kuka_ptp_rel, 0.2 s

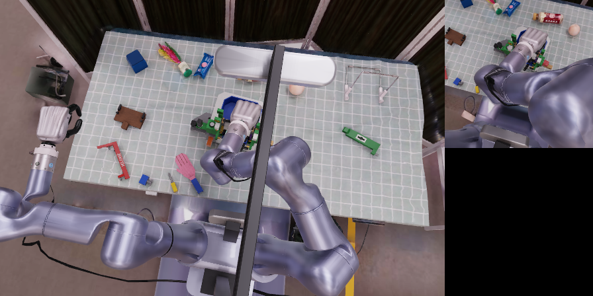R joints 134 -82 8 -92 73 75 -47, 394 14 221, 3 39 -92, 99 -13 -2, 14, tips -26 96 107, -46 109 133, -41 79 80, -55 82 68, -71 77 58. L joints -6 -47 5 -89 -97 -92 165, 320 500 283, 50 -42 -76, 85 6 52, 9, tips 7 103 112, 29 109 144, 33 77 94, 46 80 80, 63 78 73. Camera 20 15 1177, 28 4 -96, 14 -99 0

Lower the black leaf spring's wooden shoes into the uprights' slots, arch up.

R: PTP_REL {A1 -0.16, A2 -0.33, A3 -0.08, A4 0.08, A5 -0.29, A6 -0.02, A7 0.28}
R: GRIP(0.0)
L: GRIP(14.0)
